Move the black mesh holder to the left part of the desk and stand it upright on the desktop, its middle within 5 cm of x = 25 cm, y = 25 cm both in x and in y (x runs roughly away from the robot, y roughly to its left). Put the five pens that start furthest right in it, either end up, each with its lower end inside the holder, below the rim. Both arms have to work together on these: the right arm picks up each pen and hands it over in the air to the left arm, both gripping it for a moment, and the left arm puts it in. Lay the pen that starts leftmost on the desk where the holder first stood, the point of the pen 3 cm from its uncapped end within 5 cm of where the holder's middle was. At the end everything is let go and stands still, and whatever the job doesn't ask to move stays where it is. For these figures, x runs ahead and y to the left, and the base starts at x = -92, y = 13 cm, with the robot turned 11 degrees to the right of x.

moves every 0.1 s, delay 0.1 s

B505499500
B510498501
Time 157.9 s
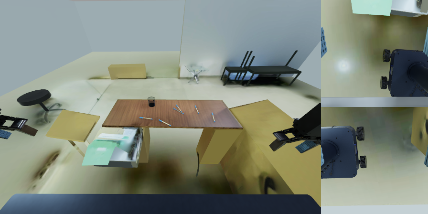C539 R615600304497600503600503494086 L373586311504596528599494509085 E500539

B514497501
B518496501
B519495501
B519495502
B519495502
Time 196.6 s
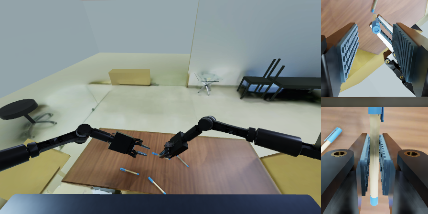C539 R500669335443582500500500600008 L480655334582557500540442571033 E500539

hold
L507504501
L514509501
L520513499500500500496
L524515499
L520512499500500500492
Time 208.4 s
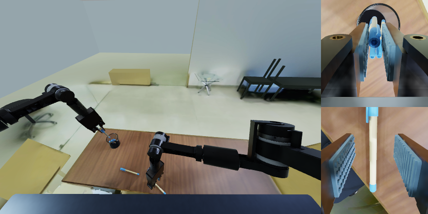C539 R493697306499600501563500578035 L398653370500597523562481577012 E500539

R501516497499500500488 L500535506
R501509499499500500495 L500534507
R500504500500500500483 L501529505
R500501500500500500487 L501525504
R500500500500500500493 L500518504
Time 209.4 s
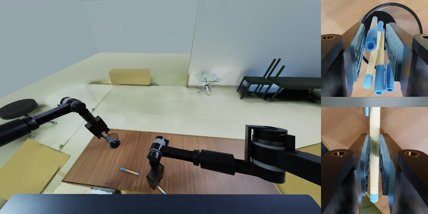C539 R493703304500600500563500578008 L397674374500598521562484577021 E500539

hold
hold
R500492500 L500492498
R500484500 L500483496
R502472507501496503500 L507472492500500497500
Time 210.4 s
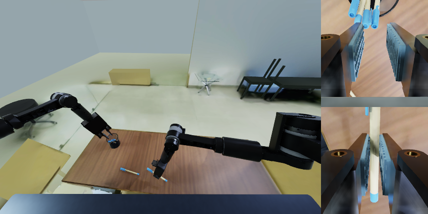C539 R494684315477597504538505592008 L412659364518597518561475575022 E500539

R513470541506480521500 L554493473497503480508
R512470540506480520500 L553493473496503480506
R510478531504487515500 L554493473496504480506
R507485521502493510500 L554493473497504480505
R503493509501496505500 L554493473497504480506
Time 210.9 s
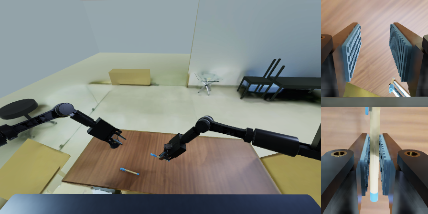C539 R500670333446584500502501600008 L442654350553584510555457572028 E500539

R501498502 L554493473496504480505
R500500500 L553494474496503481505
L553495475497503482500
L546502482498503487505
L539508488498501492500
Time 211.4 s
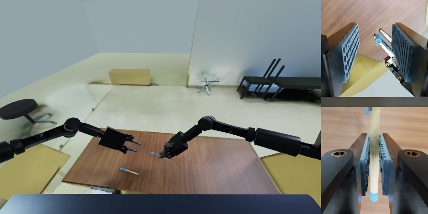C539 R500669334443582499499501600008 L468652337579562502542443571032 E500539

L526509494499501496500
L516508498
L507504500
L502501499
hold
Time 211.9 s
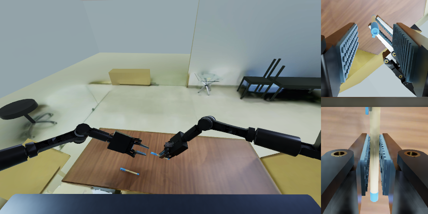C539 R500669334443582499499501600008 L479655335582557500540442571033 E500539

hold
L506504500
L512507500
L518511499500500500495
L521514499500500500495
L518512499499500500491
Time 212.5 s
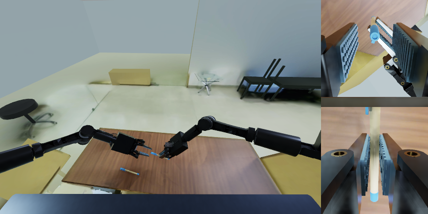C539 R500669334443582499499501600008 L484658335582557501540442571031 E500539

L513509500499500500495
L506504500500500500483
L501501499500500500485
L500500500500500500491
hold
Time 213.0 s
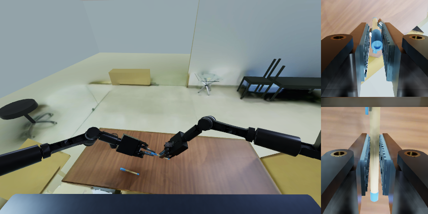C539 R500669335443582499499500600009 L488662335582558500541442571011 E500539

hold
hold
R500500500500500500520
R500500500500500500520
R504495500500500500522 L492495500
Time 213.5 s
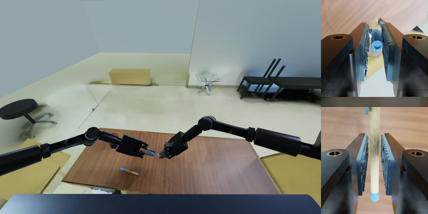C539 R500669335443582499500501600018 L488662335582558500540442571011 E500539

R509490500500500500510 L484489500
R524484499501500500513 L469483505502499504500
R536480497501500500510 L455480512504497507500
R548481495500500500509 L447483520507495513500
R556483493 L444486526508493518500
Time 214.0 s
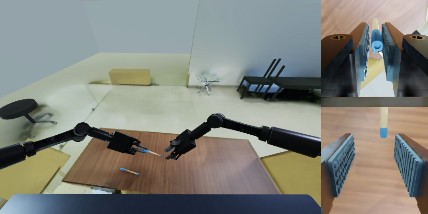C539 R511662333443582499499500600039 L474655337577563504542443571011 E500539

R560485493 L443488530510493520500
R560485493 L443489531511493520500
R557486493 L442489531510493521500
R555487493 L442489532510493521500
R540490495 L443488532511494521500
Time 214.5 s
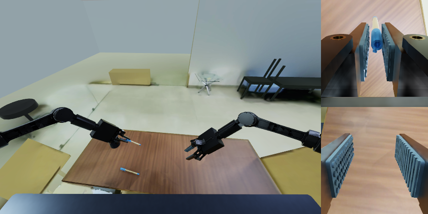C539 R540654328443582499499500600040 L444649352547584525553450569011 E500539

R526493497 L443488531510493521500
R512497498 L446489529509493520500
R504499500 L449489528509494519500
L463492520507496514500
L476494513505497509500
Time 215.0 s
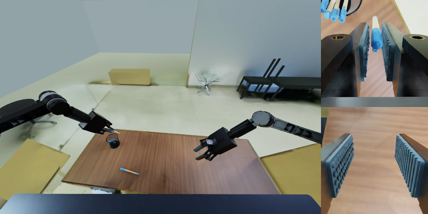C539 R550652327443582499500501600040 L417644366514590542560458569011 E500539

L489497506502498504500
L497499502
hold
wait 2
L494507503494500501500
L487513506488500503500
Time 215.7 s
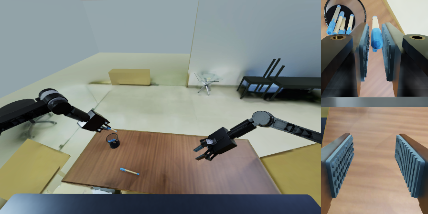C539 R550652327443582499500501600040 L410644370505589545561462569012 E500539

L483522509483499504500
L482529511480499504500
L491533511487500502500
L499535509495500500500
L501535507
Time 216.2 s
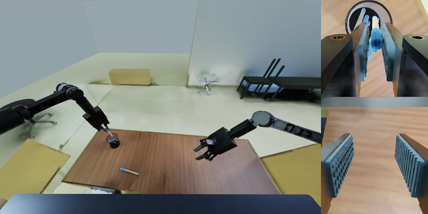C539 R550652327443582499500501600040 L402654375500598522562483577012 E500539

L500534506
L501529505
L501525505
L501518504
L500513502
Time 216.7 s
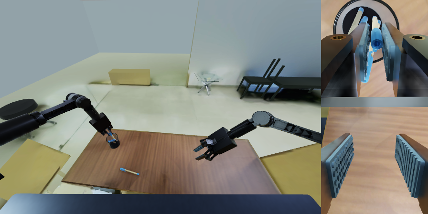C539 R550652327443582499500501600040 L403671378500598521562484577012 E500539

L500506501500500500513
L500501500500500500513
L500500500500500500511
L500500500500500500505
hold
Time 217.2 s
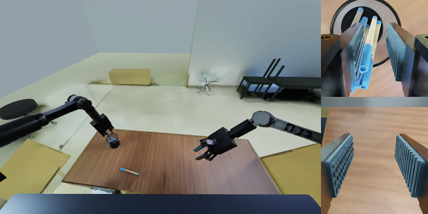C539 R550652327443582499500501600040 L403674378500598520562484577021 E500539

hold
hold
hold
L500490498
L500480496
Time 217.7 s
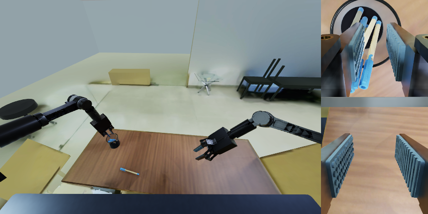C539 R550652327443582499500501600040 L403673378500598520562484577022 E500539

L505474487500498501500
L509473478499496501500
L518492467498493502508
L525511458497490503508
L531521452496490503510
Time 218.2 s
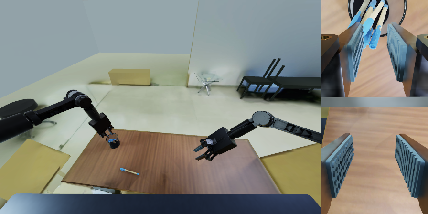C539 R550652327443582499500501600040 L407664369497598519556486582023 E500539

L532524451496489503507
L532526450496489504509
L532526451496489504508
L532525452496490503510
L532524453496490503507
